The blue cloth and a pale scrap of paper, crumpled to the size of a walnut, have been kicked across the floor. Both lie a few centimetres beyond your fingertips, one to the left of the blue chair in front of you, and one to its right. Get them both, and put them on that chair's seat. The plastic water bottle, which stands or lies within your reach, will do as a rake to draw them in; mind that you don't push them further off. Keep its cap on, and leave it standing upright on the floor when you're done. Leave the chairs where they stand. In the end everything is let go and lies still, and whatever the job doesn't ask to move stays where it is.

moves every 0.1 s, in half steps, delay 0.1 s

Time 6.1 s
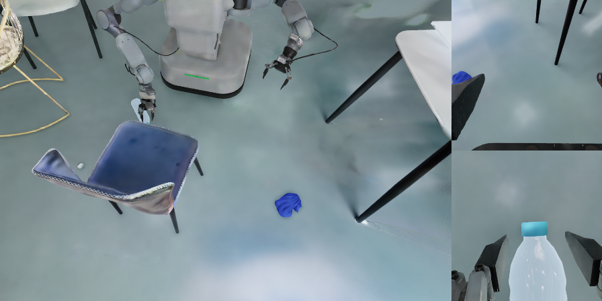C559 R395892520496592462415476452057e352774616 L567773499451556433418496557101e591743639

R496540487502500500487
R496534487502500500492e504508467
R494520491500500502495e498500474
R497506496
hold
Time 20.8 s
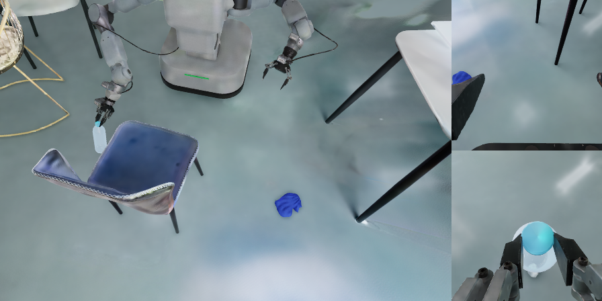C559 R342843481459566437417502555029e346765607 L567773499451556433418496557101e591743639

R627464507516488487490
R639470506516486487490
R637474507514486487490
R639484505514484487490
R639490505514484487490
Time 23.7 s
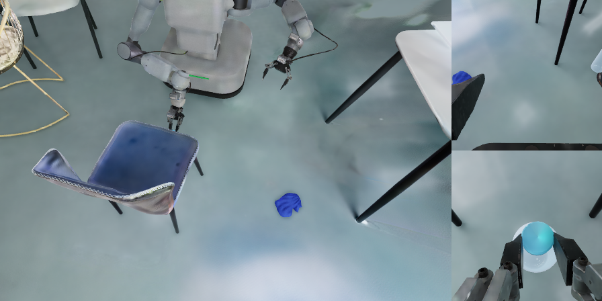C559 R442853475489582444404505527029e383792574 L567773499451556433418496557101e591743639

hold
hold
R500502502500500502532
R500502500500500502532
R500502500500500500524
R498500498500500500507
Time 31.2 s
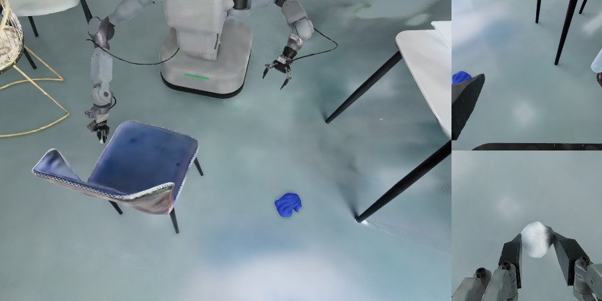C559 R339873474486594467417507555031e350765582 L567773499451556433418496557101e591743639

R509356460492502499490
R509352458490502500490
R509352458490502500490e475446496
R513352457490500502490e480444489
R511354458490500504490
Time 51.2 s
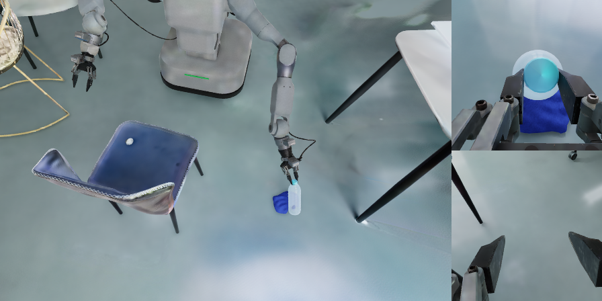C559 R342774481478567429405503532066e335720623 L607852408531560426409496459030e587749533

L448508586
L441510591
L441510591
L443508593
L445508593
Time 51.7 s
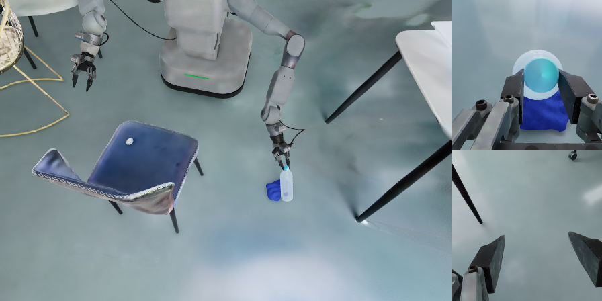C559 R342774481478567429405503532066e335720623 L597852429531560426409496459030e597743544

L445508595
L445508595
L452508585
L458508574
L465508565
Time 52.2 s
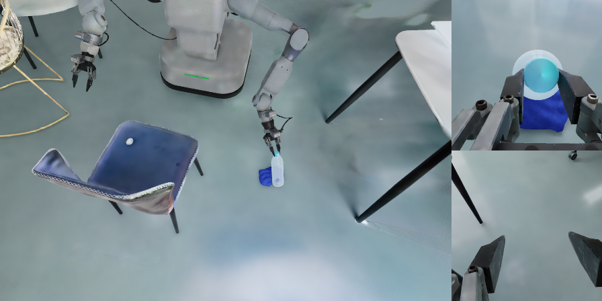C559 R342774481478567429405503532066e335720623 L587852450530560426409496459030e602739551

L468506560
L479482540
L487458520
L496448501
L495452493
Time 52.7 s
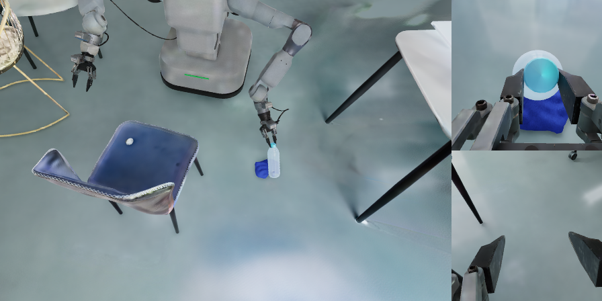C559 R342774481478567429405503532066e335720623 L583848460530561427409497460030e605735555

L495474495
L498492498
hold
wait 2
L484498499502500500490
L471494499504500501490
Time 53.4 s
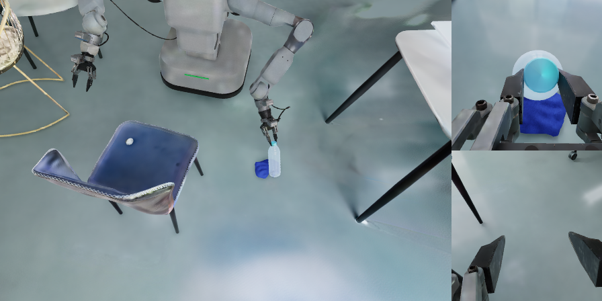C559 R342774481478567429405503532066e335720623 L583843459530561427409496460030e606733557

L436484493509502507490
L413476489512502508490
L383470482514502510490
L369472484518502511490
L365476481518502513490
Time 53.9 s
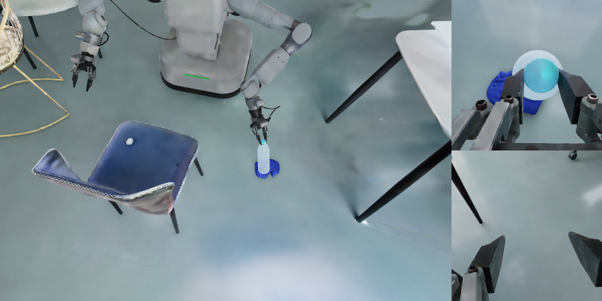C559 R342774481478567429405503532066e335720623 L564840459527571435409497459030e602736551

L367480480518502513490
L369490484520502511490
L371498484520502511490
L380512484522500510490
L390522484522500508490
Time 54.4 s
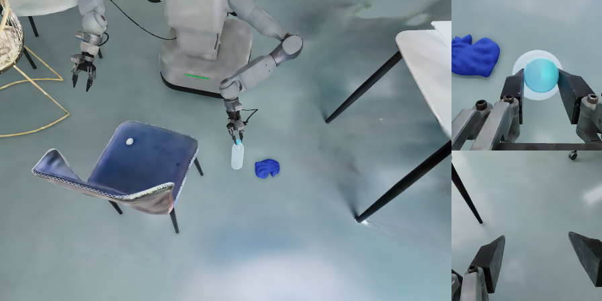C559 R342774481478567429405503532066e335720623 L531838457518585451409496459030e590743534

L427536486515500506490
L458548491509500503490
L489546498
L496538503
L500526502e490498492
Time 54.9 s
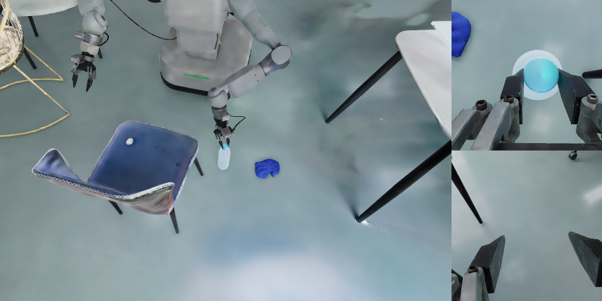C559 R342774481478567429405503532066e335720623 L517847455515590459409496459030e579749524

L500524500e490496492
L498512498
hold
hold
hold
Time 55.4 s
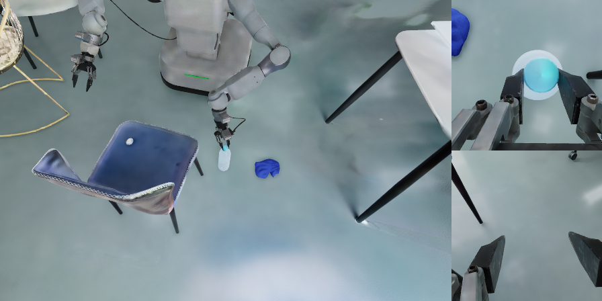C559 R342774481478567429405503532066e335720623 L517851455515590459409497459030e578749524

hold
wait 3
L500500500500500500532
L500500500500500500532
L500500500500500500527
L500502502502500500510
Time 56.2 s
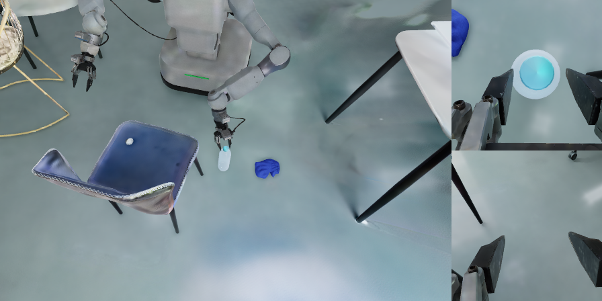C559 R342774481478567429405503532066e335720623 L517851455515590459409497459055e578749523

hold
hold
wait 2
L499484504
L497468507
L501434508498500502500
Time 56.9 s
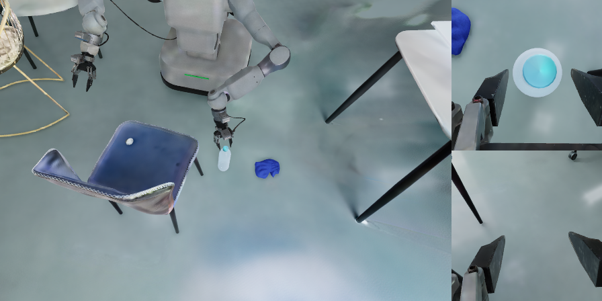C559 R342774481478567429405503532066e335720623 L517849455516590460409497459060e579748524

L512412510499500504500
L559436490499498506492
L600474471501498508492e563456550
L629530472503496506489e554472552
L622560475500496502493
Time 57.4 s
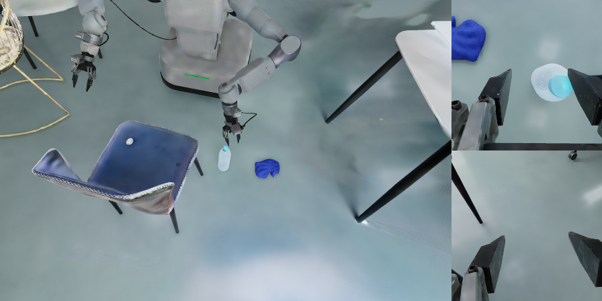C559 R342774481478567429405503532066e335720623 L530837453511591460409493458053e588740531

L605598496504498499491
L592612502506500497494
L579622511505502495492
L567628513503502495495
L556620517505502495494
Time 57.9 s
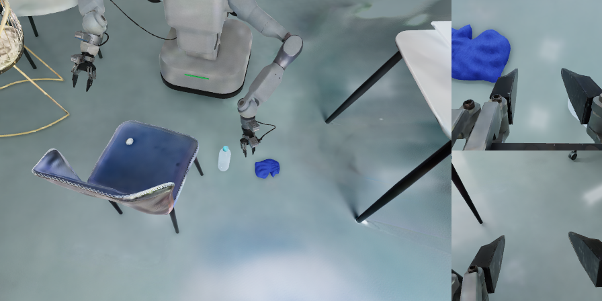C559 R342774481478567429405503532066e335720623 L551861450510592461409493459041e592743536

L552608517503502495500
L538576510
L530554511
L514522502
L504508501
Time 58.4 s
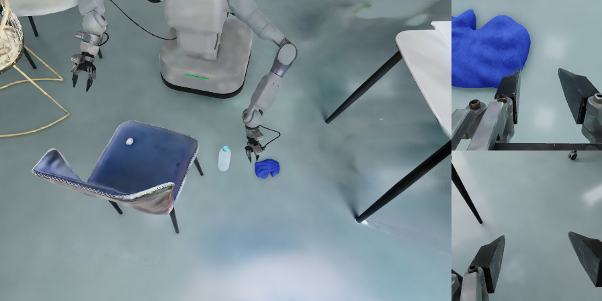C559 R342774481478567429405503532066e335720623 L560881453511592463408495460036e588750534

L500502502
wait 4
L507510495502496500500
L512520486502492500500
L521538468500486500500
L529550456500480500500
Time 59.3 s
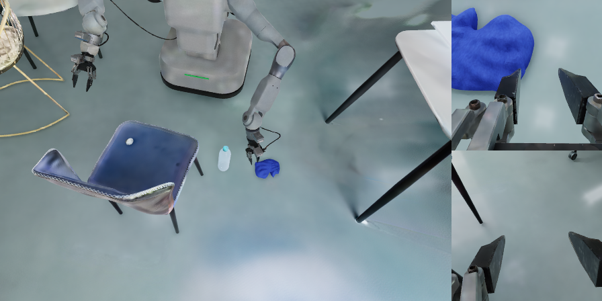C559 R342774481478567429405503532066e335720623 L561885451513592464410496457036e585753533

L530556464500484498500
L528556473500488498500
L522548488502494498500
L517536491
L513526492
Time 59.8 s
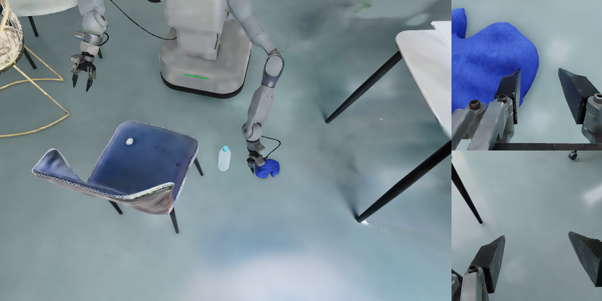C559 R342774481478567429405503532066e335720623 L565898444516592466414496449036e574762528

L509524494
L508512497500500500463
L506504499500498500463
L504500499500498500475
L502500500500500500489
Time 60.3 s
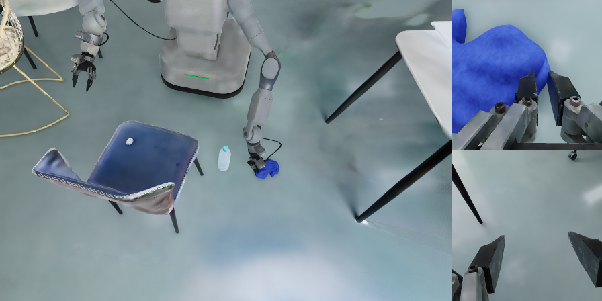C559 R342774481478567429405503532066e335720623 L566901443517592466415496448011e570765527

L500500500500500500489
L500500500500500500489
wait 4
L504486501
L509472505
L517438507
L518416509
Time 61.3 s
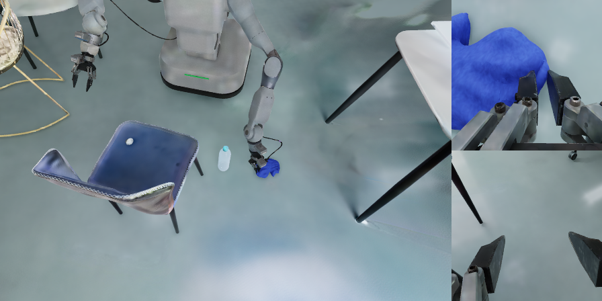C559 R342774481478567429405503532066e335720623 L568898445517593466415497448011e575762529

L525394514
L528388522
L544390531
L551398538
L549394536
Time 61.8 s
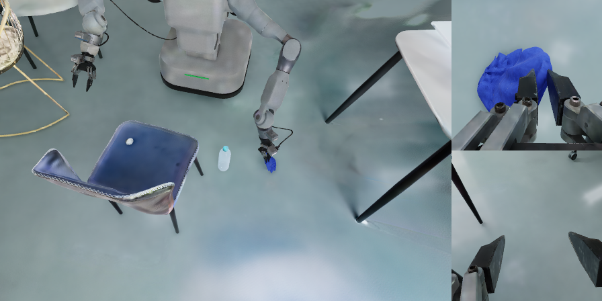C559 R342774481478567429405503532066e335720623 L580872451517592466415497448011e593745539

L541388527
L516390511
L503400504
L491426497
L495450497
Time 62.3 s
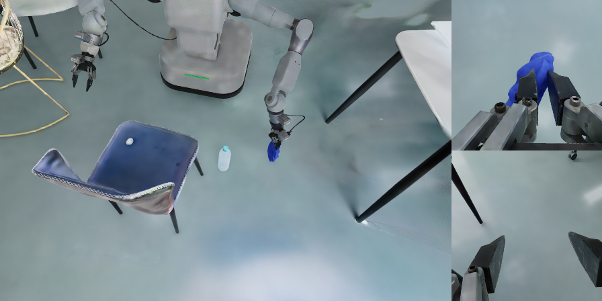C559 R342774481478567429405503532066e335720623 L589847456517592466415497448011e604732552

L496476499
L500490500
L500498500
hold
hold
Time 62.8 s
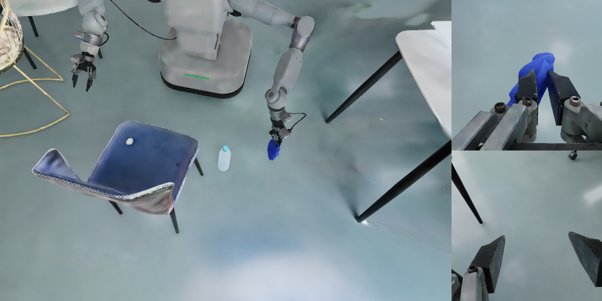C559 R342774481478567429405503532066e335720623 L588843456517592466415496448011e605730554

L491488493498502500490
L481478485498504500490
L460452468496512499490
L441434453494516499490
L419418441490520502490
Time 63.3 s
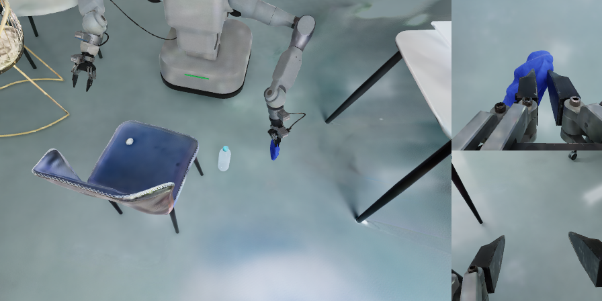C559 R342774481478567429405503532066e335720623 L584837453516592464412496453011e604729553

L412410436488522502490
L410406436488522500490
L408406439488520500490
L408408439486520500490
L411406440486520500490
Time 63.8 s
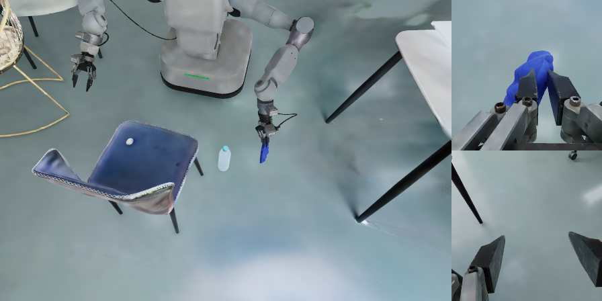C559 R342774481478567429405503532066e335720623 L562815438508588453405493470011e601728546

L413406442486520500490
L411404440486520502490
L413404442488518500490
L417404441486518500490
L415404442486518500490
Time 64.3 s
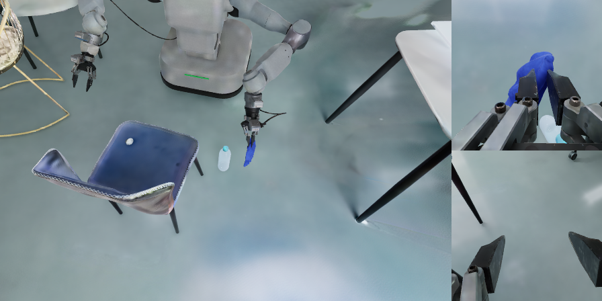C559 R342774481478567429405503532066e335720623 L540792424499582443401490488011e595726536

L417404443488518500490e463464452
L415404442488518500490e457456451
L419404441488518500490
L415410444490518500490
L413410444490518500490
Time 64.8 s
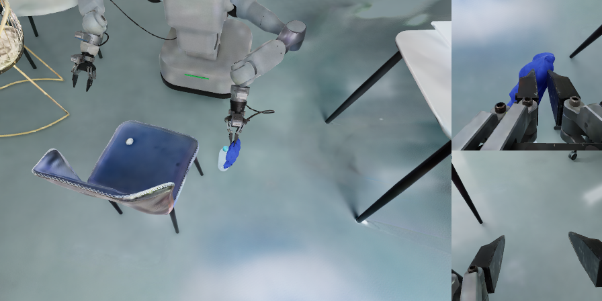C559 R342774481478567429405503532066e335720623 L518769410488576436401490506011e585718524

L407412445490518500490e440442456
L404416448490518500490e435412463
L400428452489520496490
L397440453491520495490
L384466463493522495490e416438470
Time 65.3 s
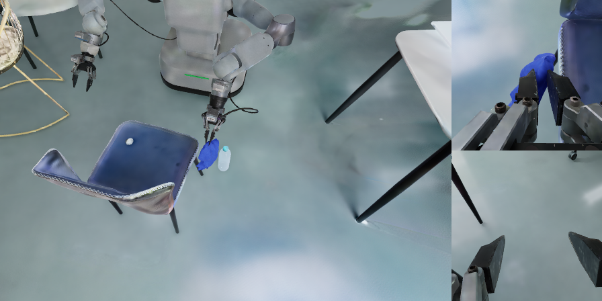C559 R342774481478567429405503532066e335720623 L491749398476570433404491526011e569705514

L383480467491522495490
L388510485493518497490
L392536498496514499490
L407552514498508498490e445486485
L423552523e452480492
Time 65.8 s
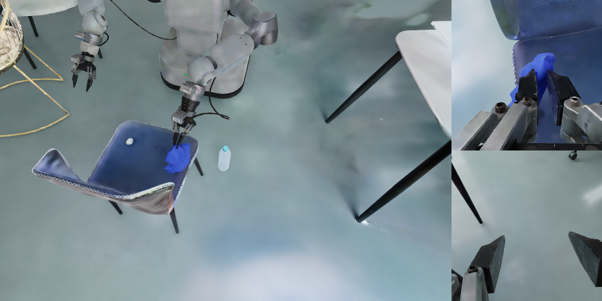C559 R342774481478567429405503532066e335720623 L461750394466567434409495542011e550699507

L438548527
L436550529500502498490
L433556534
L433556534e458506491
L433554534e454506492
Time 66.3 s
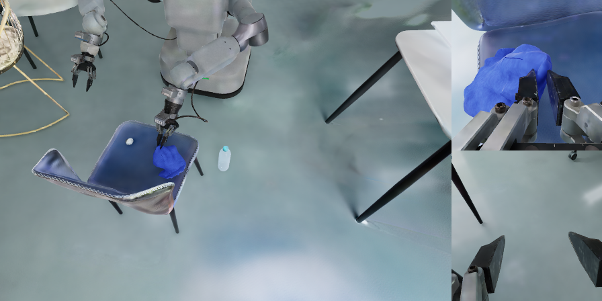C559 R342774481478567429405503532066e335720623 L444762401466567434410496543011e540699504

L437554533
L437554533
L433556534
L446544528
L463532519
